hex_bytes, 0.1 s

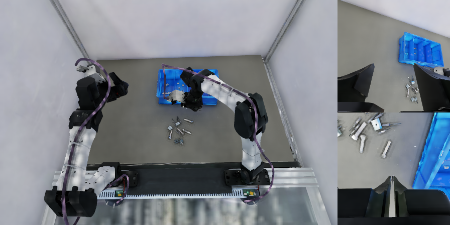R 97 849 474, -22 98 -2, -1 2 100, 5. L -250 651 480, 13 37 92, 92 -39 3, 84. Camera 952, -4 88 47, 100 4 0

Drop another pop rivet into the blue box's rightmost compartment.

79D8BF79979683E946FFF800800800800800800000
